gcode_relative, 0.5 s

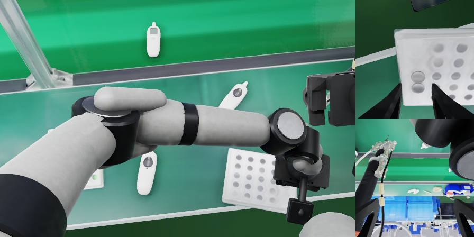R 278 -245 362, 56 2 -83, -2 100 0, 89. L 239 -243 66, 3 -1 -100, 29 96 0, 36. Camera 11 20 860, 45 -4 -89, -10 -100 0

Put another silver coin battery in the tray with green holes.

T2 G91 G1 X0.1 Y0.4 Z-6.4 A0.0 B0.0 C0.0 S37.0
